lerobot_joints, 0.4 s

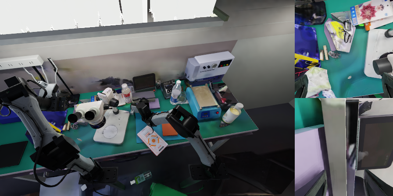R joints 48 136 81 30 40 -73, 473 50 57, 94 8 -32, 32 2 95, 51. L joints 41 89 110 -87 18 37, 273 482 315, 49 2 -87, 1 -100 -2, 98. Camera -129 21 862, 62 0 -78, -3 -100 -2
{"right_j1.pos": 47.8, "right_j2.pos": 136.1, "right_j3.pos": 81.4, "right_j4.pos": 30.0, "right_j5.pos": 40.1, "right_j6.pos": -73.1, "right_grip.pos": 52, "left_j1.pos": 41.2, "left_j2.pos": 89.4, "left_j3.pos": 110.3, "left_j4.pos": -87.3, "left_j5.pos": 17.8, "left_j6.pos": 37.1, "left_grip.pos": 100}

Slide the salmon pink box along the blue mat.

{"right_j1.pos": 47.6, "right_j2.pos": 136.1, "right_j3.pos": 81.3, "right_j4.pos": 28.9, "right_j5.pos": 39.7, "right_j6.pos": -74.6, "right_grip.pos": 51, "left_j1.pos": 41.2, "left_j2.pos": 89.4, "left_j3.pos": 110.3, "left_j4.pos": -87.3, "left_j5.pos": 17.8, "left_j6.pos": 37.1, "left_grip.pos": 100}
